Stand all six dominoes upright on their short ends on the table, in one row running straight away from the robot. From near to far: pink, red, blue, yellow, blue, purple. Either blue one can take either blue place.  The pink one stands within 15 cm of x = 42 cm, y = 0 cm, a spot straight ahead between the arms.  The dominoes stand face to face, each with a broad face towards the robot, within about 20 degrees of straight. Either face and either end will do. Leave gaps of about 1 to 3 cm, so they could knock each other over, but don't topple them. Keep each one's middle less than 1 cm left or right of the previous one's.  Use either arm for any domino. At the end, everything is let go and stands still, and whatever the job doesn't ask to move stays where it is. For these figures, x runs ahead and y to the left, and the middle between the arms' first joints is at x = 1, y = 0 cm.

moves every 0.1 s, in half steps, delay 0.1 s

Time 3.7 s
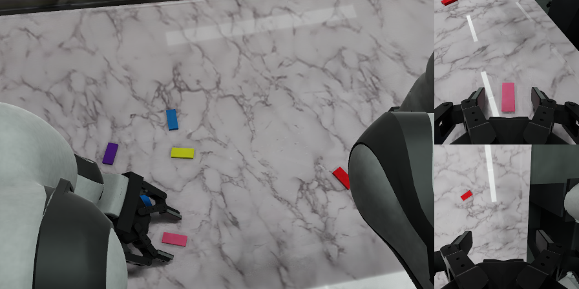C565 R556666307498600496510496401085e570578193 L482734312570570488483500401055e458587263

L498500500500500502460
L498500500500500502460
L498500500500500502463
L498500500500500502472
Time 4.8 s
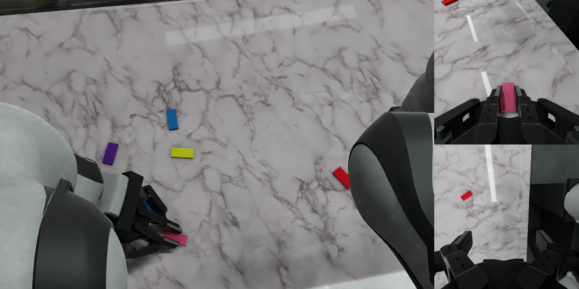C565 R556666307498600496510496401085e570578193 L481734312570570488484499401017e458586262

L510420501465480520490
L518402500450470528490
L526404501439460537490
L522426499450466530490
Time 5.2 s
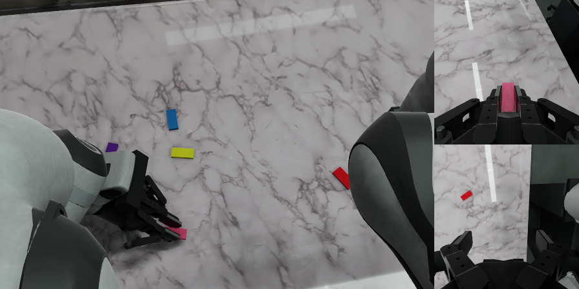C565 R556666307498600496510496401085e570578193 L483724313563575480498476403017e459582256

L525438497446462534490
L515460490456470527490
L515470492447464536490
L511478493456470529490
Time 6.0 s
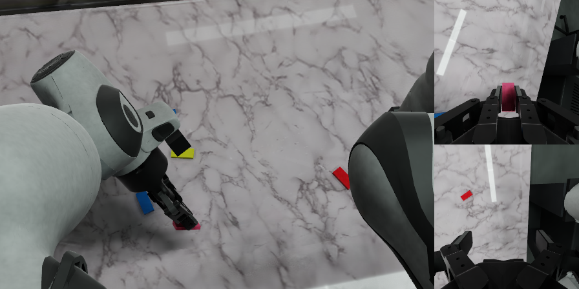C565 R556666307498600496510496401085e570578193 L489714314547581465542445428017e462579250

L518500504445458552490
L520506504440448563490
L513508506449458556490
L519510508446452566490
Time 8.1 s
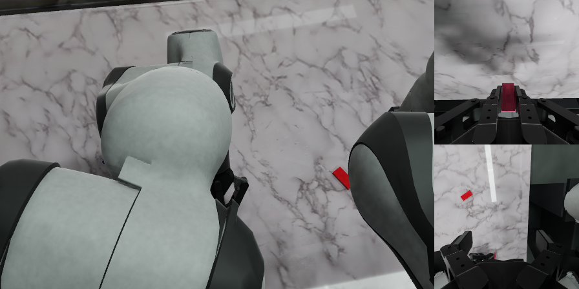C565 R556666307498600496510496401085e570578193 L499727312510571431599498513017e482599270

L496498500
hold
hold
hold
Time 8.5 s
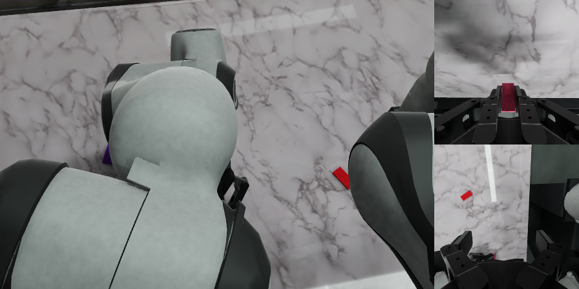C565 R556666307498600496510496401085e570578193 L499727312508570429599500512017e483600270

hold
L500512498
L500524498
L500532496
L502538498
L504536502
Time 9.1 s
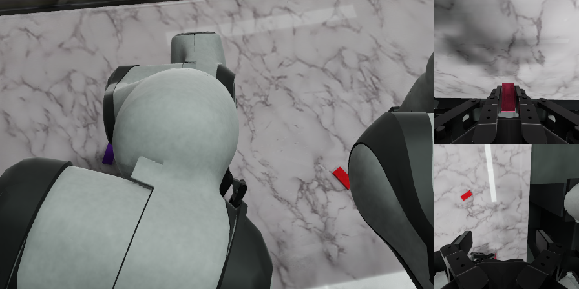C565 R556666307498600496510496401085e570578193 L498729311507569428599502512017e484602271

L507532505504498497490
L509524507507498495490
L511516507507498495490
L513512508507498493490
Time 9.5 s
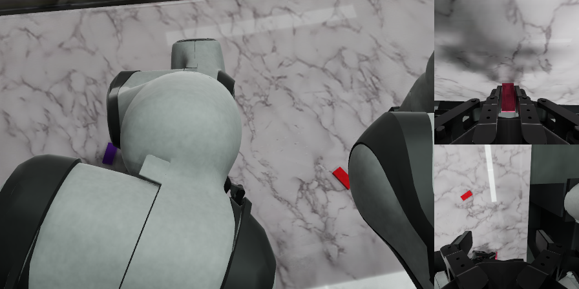C565 R556666307498600496510496401085e570578193 L497732311506569428599503512017e485603272

L513510508507498493490
L513510508507498493490
L513510508507498493490
L512508503505498495490
L506506499
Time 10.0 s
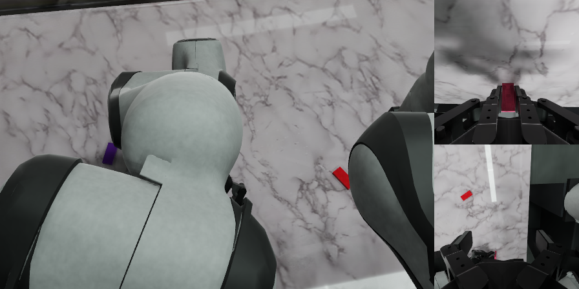C565 R556666307498600496510496401085e570578193 L498732312507570429599502512017e485603272

L504506498
L502506498
L502506498
L500506498
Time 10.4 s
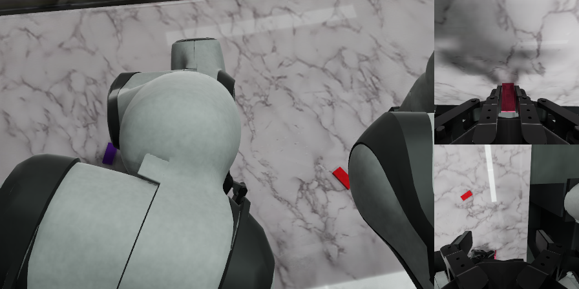C565 R556666307498600496510496401085e570578193 L499732312508570429599501512017e484603272

L500506498
L500506498
L500504498502500500540
L500500500502500500540
R501508506496504498500 L500500500502500500540
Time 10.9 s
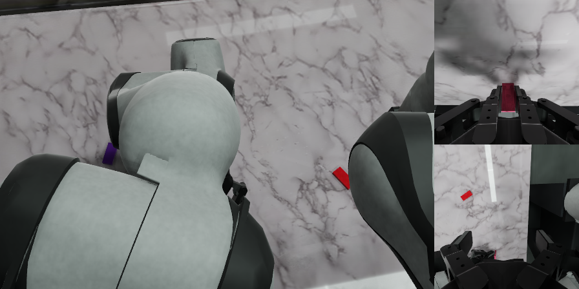C565 R556666307498600496510496401085e570578193 L499733313508571430599500512026e484603273

R501516512495510495500 L496496498500500500540
R502544534486526484500 L494488497498500500540
R503568557479538475500 L494482499498500500540
R507614593469558458500 L492462503500500498534
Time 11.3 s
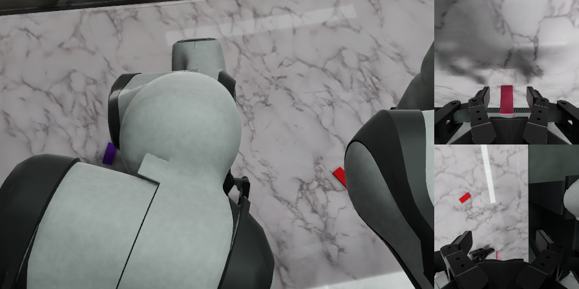C565 R556668308502600492500492400085e568576201 L499733313508571430599500512060e484603272

R510652622460574445500 L491440509500502498525
R511686640458582432500 L477404509505510491517
R506662618464562447500 L475412503505510493508
R505686613462562447500 L458390495507518489500
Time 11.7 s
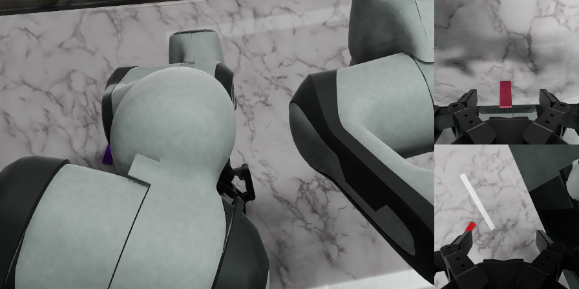C565 R558682321520595478465486407085e563571227 L499728316510573432599497511085e482601271

R507652579469548458500 L461414485503516492500
R512658586476550449500 L433392468515534480500
R513666592479552441500 L409370453526550469500
R513662580485546442500 L375346435543574457500
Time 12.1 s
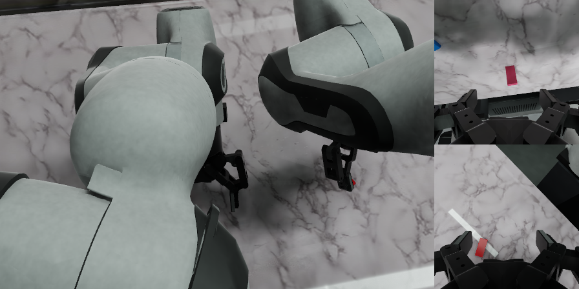C565 R560708333533583456435486425085e561582268 L493715317508578437599486495085e475590261

R512662570486536450500 L355328418557590448500
R512634548490524463500 L341322398563606447500
R512600534493514471500 L339326382567616448500
R511558524496508481500 L349342381566618456500
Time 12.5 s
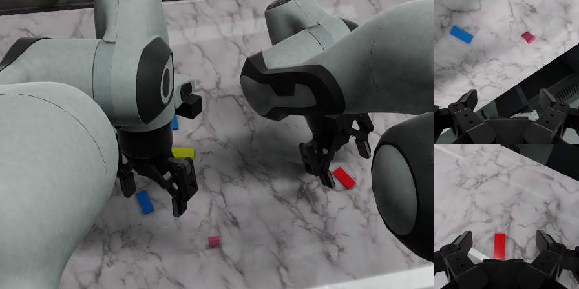C565 R560731339540574446423496437085e558598289 L470692310502590457577472443085e458575234

R510528517498504486500 L364352389565616461500
R509508513499502490500 L394372407558600471500
R509500511499500492500 L417394422551584478500
R507500507499498492500 L443432437538560488500
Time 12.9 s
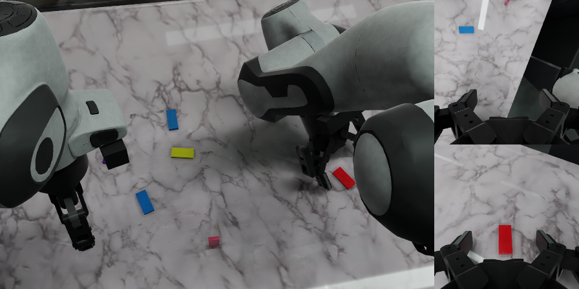C565 R561734341541573445421498439085e557604293 L450672299502599484532484407085e440574198

R508502503499498492500 L462462447525542495500
R506504501497498492500 L476486461512526499500
R508504501497498492500 L483498472504516500500
R506504503499498494500 L486506480500510502500
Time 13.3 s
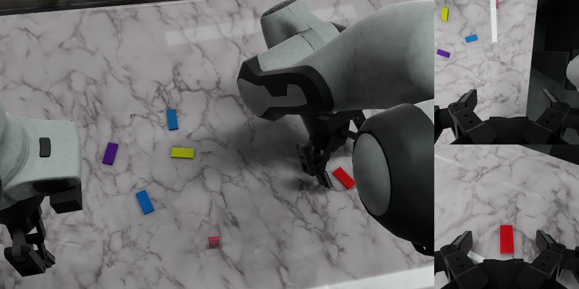C565 R561734341542572445421499438085e556604293 L447666295504600495515495401085e433581181

R503506504 L486506484498506504500
R502504502 L486506486
L486504486
L490504487
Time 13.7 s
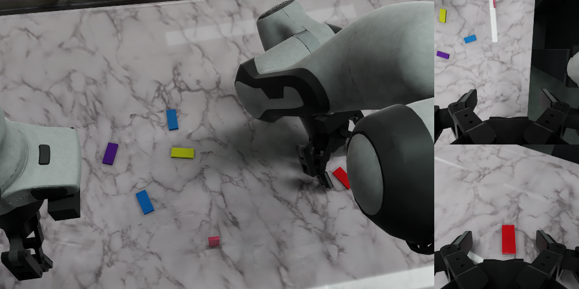C565 R562734342544571445422500438085e556605294 L446667294502600495513495401085e432581180

L493500487
L497498490
L501496492
L502496496
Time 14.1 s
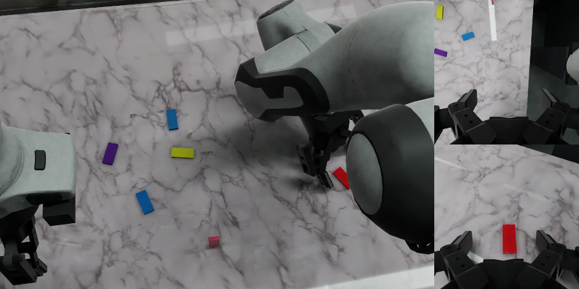C565 R562734342544571445422500438085e556605294 L445667293502600495513494401085e432582179

hold
hold
hold
hold
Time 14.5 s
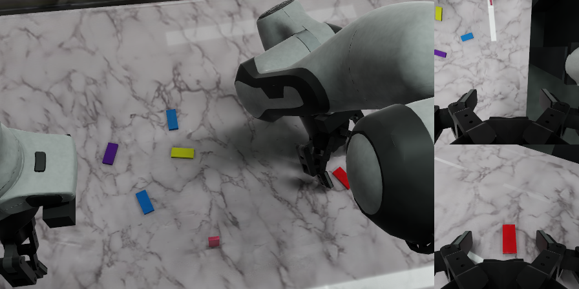C565 R562734342544571445422500438085e556605294 L445667292502600494512494401085e431582178

hold
R500500498500500500460
R500502498500500500460
R500502498500500500460
R500502498500500500460
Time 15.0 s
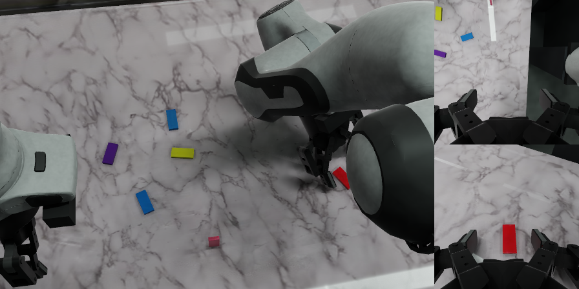C565 R562734342544571445422500438063e556605294 L445667292502600494512494401085e431582178

R500502498500500500460
R500502498500500500460
R500502498500500500460
R500502498500500500465
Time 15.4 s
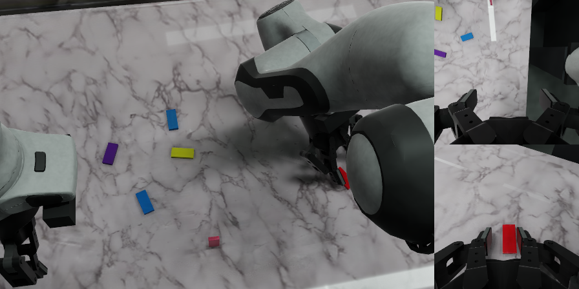C565 R562734342544571445422500438031e556605294 L445667292502600494512494401085e431582178

R500502498500500500474
R500502498500500500483
R500502498500500500483
R500502498500500500483
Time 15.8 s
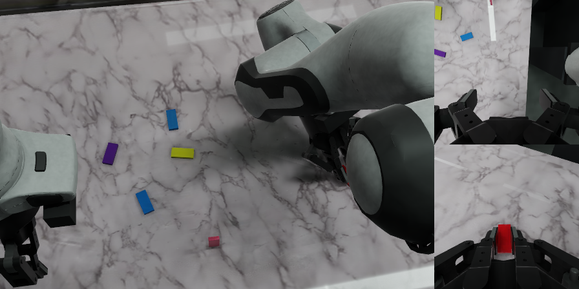C565 R562734342544571445422500438017e556605294 L445667293502600494513494401085e431582179

hold
R498496498
R498490498498500502490
R488468497493492509490
R481446494490486517490
R459420489480472534490
R441398485470460547490
R420398474460446566490
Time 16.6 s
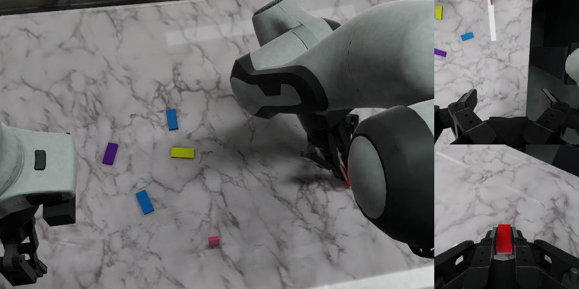C565 R558728341544570444431487429017e556602292 L445667293502600494513494401085e431582179

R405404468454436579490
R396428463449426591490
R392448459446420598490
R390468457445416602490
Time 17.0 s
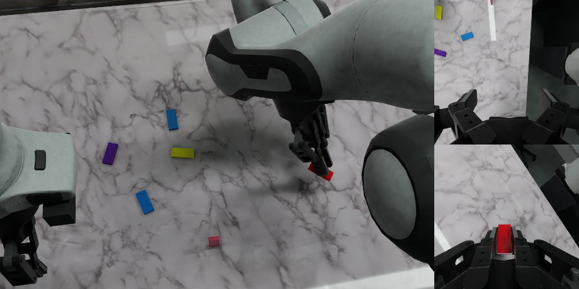C565 R543717338537572442473448419017e557598288 L445667293502600494513494401085e431582179

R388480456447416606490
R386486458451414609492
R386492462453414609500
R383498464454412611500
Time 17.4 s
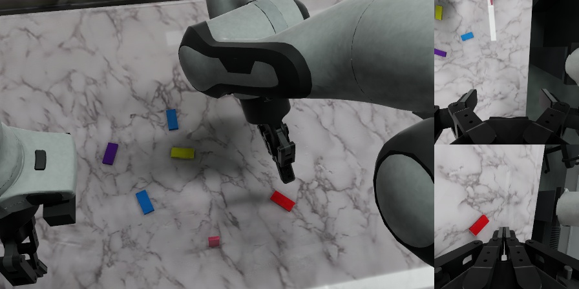C565 R529715332529573439531432434002e558597288 L445667293502600494513494401085e431582179

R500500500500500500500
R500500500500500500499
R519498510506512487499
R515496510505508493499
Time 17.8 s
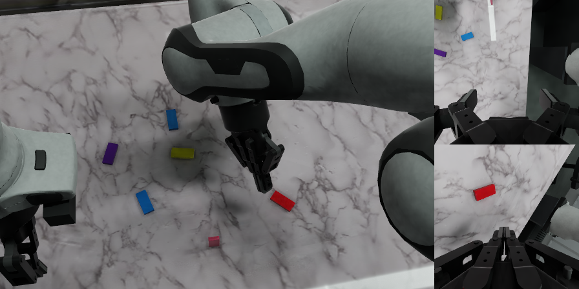C565 R522715329526573437557435449002e558598289 L445667293502600494513494401085e431582179

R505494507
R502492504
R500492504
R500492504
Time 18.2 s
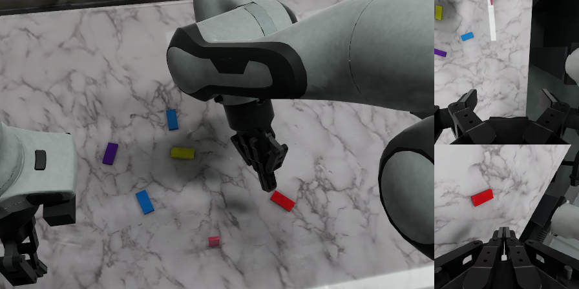C565 R523715329526573437555435448002e558598289 L445667293502600494513494401085e431582179

R500492504504502497540
R500492504507506493540
R503494506513514479540
R505496505518522466540
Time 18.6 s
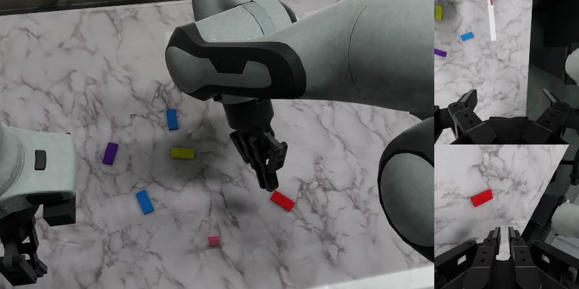C565 R523714330527573437552434445017e558597288 L445667293502600494513494401085e431582179

R507496507530536449540
R507496507540546436540
R509500507551558426540
R513506506558564420537
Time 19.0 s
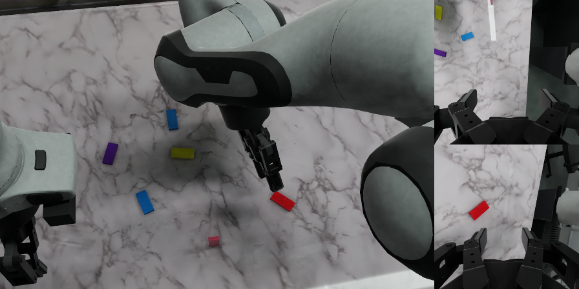C565 R524713331537574444516435425057e553596286 L445667293502600494513494401085e431582179

R518520504564566419528
R522534503568566422519
R524556499565560431510
R527572497562554439500
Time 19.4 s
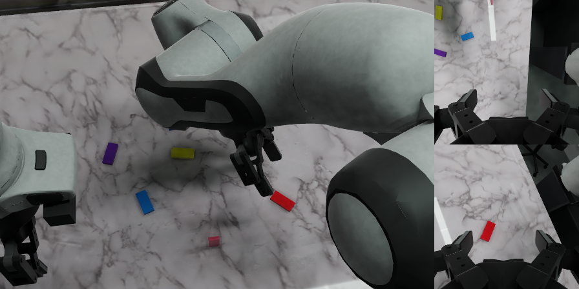C565 R526716332550573454466467412085e546596284 L445667293502600494513494401085e431582179

R525582493548542455500
R523590493536532466500
R519584494523520479500
R516576498516514488500
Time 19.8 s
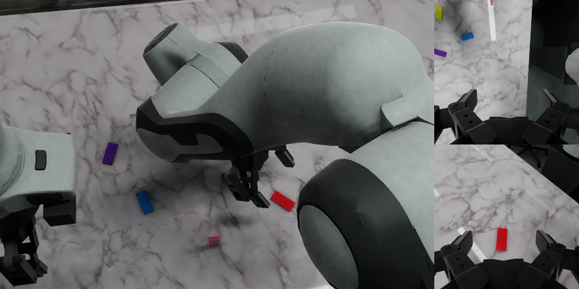C565 R529726331558571460446496416085e542598284 L445667293502600494513494401085e431582179

R510560499509508493500
R506544501504504497500
R502532502
R500524502
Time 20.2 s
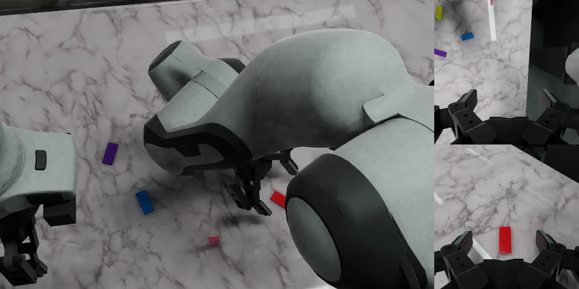C565 R531731330558570460443500418085e541600286 L445667293502600494513494401085e431582179

R498520504
R498520504
R500520504
R500520504
R500518502
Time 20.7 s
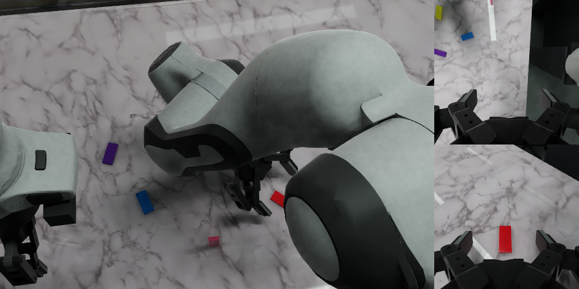C565 R531732330558571460443501418085e540601286 L445667293502600494513494401085e431582179

R500514502
R498508502
R498502504
R498498504
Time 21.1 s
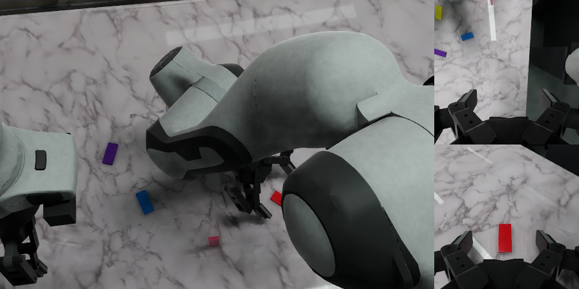C565 R531734330559571460443501418085e540602287 L445667293502600494513494401085e431582179

R498496504
hold
hold
hold
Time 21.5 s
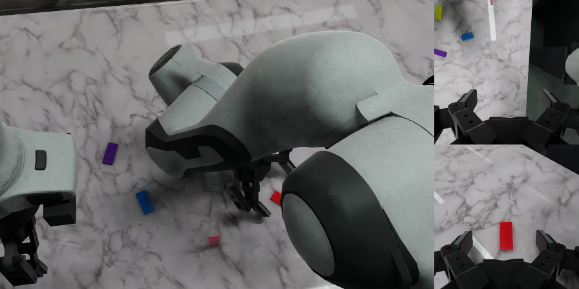C565 R530734331558571461443501418085e540602287 L445667293502600494513494401085e431582179

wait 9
R502502498
R502506498
R502506498
R502506498
R502504500500500500460
R502500500500500500460
R502500500500500500460
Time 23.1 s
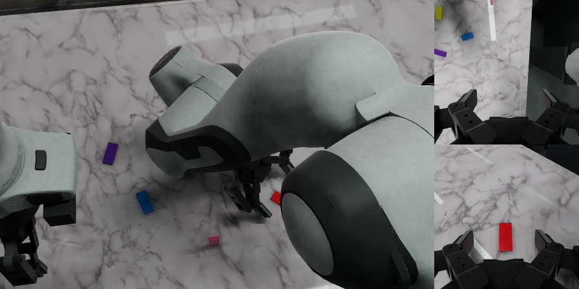C565 R531734330559570460443501418072e540602287 L445667293502600494513494401085e431582179

R500500500500500502460
R500500500500500502460
R500500500500500502460
R500500500500500502460
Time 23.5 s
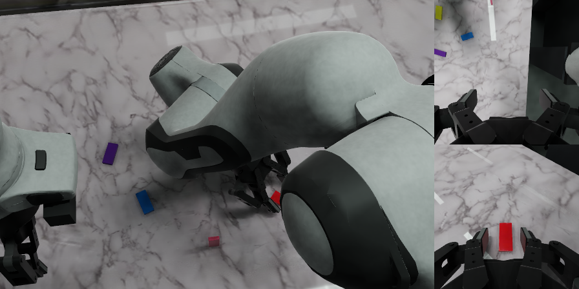C565 R531734330559570460443501418039e540602287 L445667293502600494513494401085e431582179

R500500500500500502465
R500500500500500502475
R500500500500500502483
R500500500500500502482
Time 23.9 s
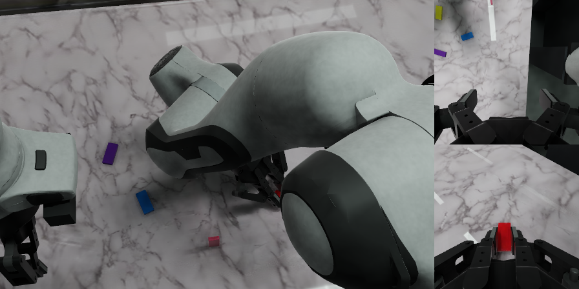C565 R531734330559570460443501418018e540602287 L445667293502600494513494401085e431582179

R500494500500500502482
R500486500
R494464499493494507490
R490444497488488513490
R479416493475476525490
R469396486461468538490
R458396481447456552490
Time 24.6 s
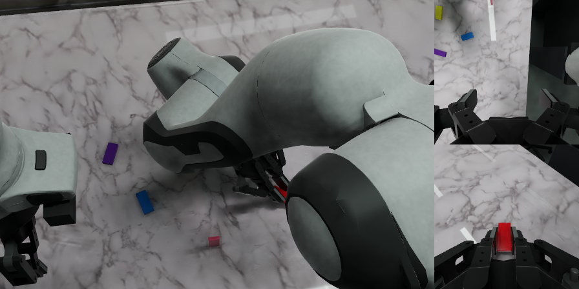C565 R529727331557572460454487412018e542599285 L445667293502600494513494401085e431582179

R452404478440446561490
R446428479435436571490
R442450477432432576490
R438470478432428582490
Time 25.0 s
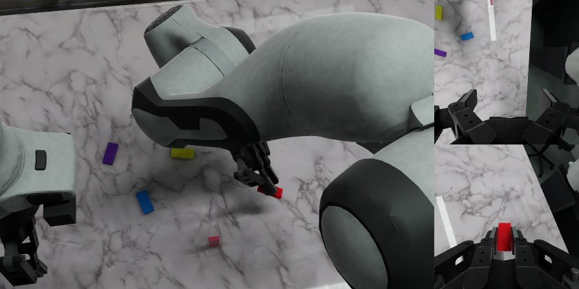C565 R522716329546576454493451413018e547594282 L445667293502600494513494401085e431582179

R436482478433426587490
R434488482437424591490
R431494484438424593490
R431500484442422596490
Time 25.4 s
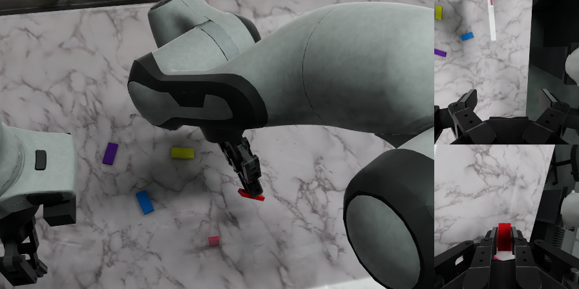C565 R514713327533577446550437441018e551594284 L445667293502600494513494401085e431582179

R429504483446424598490
R430512481450426597490
R432518482454430595490
R440528481462442584490
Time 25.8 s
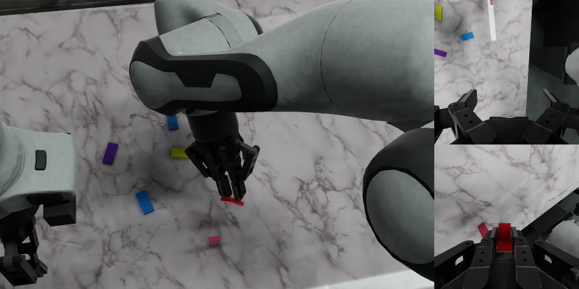C565 R506715324521576438591462484018e555598288 L445667293502600494513494401085e431582179

R444538481469452575490
R454544482477466558490
R459546485483478544490
R467538488488488531490
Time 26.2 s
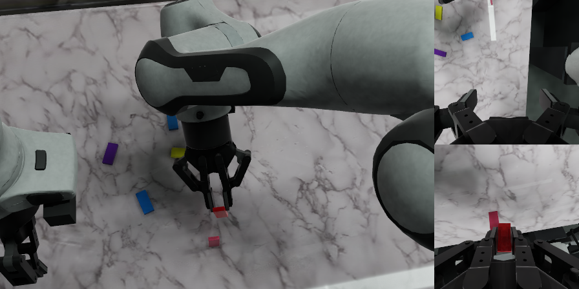C565 R501721321514573433599490510018e558603293 L445667293502600494513494401085e431582179

R473530493491494521490
R478520497496498516490
R480512500497502512490
R484504502499502508490
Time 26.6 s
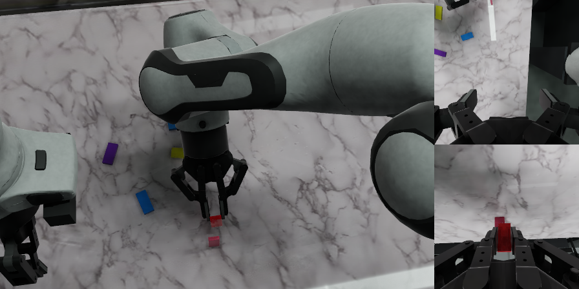C565 R500726320511572431599497513018e558606295 L445667293502600494513494401085e431582179

R484500500497502506490
R484500500497502506490
R486500500497502506490
R486500500497504506490
R486500502497504506490
R488500503499504506490
R490500503
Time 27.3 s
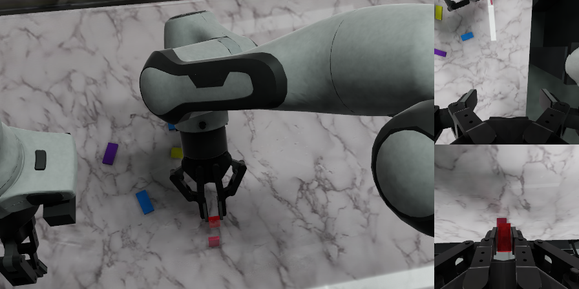C565 R499726320510572431599499513018e559607296 L445667293502600494513494401085e431582179

R492500501
R496498500
hold
hold
